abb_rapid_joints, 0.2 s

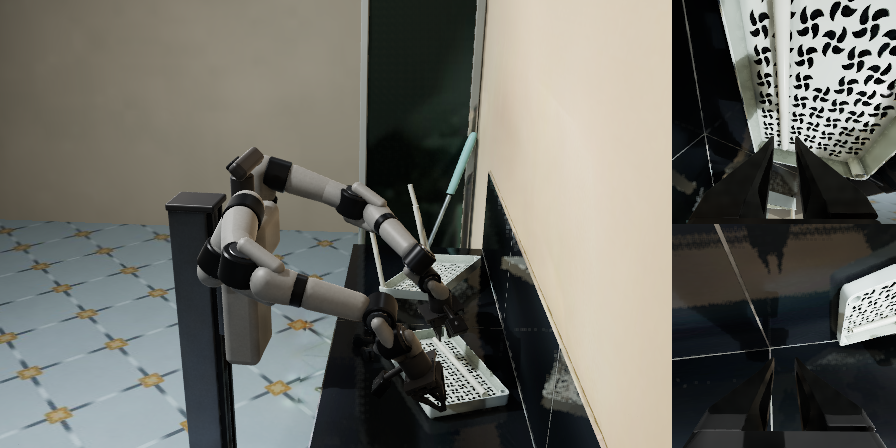R joints -62 72 -58 -86 -85 -45 -2, 541 -392 124, 52 8 -85, 1 99 11, 25. L joints -75 -6 -73 -59 29 80 -37, 550 -19 70, 14 17 -98, -89 -42 -20, 25. Torso joints 577. Base. Camera 501 -1551 925, -14 93 -34, 99 15 0
T_ROB_R: MoveAbsJ [-62.1,71.9,-58.2,-85.6,-85.4,-44.5,-2.3], vmax, fine, tool0;
T_ROB_R: g_MoveTo 25.1;
T_ROB_L: MoveAbsJ [-75.4,-5.8,-73.2,-59.0,28.9,80.1,-37.0], vmax, fine, tool0;
T_ROB_L: g_MoveTo 25.2;
Set_torso [577.5];
Set_base [0.0,0.0,0.0];

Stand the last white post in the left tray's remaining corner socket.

T_ROB_R: g_MoveTo 25.0;
T_ROB_L: MoveAbsJ [-75.5,-6.1,-76.0,-56.1,33.6,78.0,-34.5], vmax, fine, tool0;
T_ROB_L: g_MoveTo 24.7;
